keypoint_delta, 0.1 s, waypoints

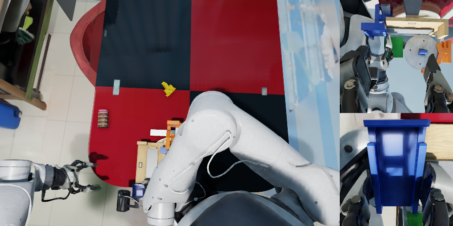R -89 900 -114, -26 97 1, 2 0 100, 65. L -276 816 -47, 69 72 -2, 0 3 100, 68. Camera 994, 0 97 22, 100 0 0

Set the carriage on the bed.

R500500506501500541499500459 L500500500500500496500500505
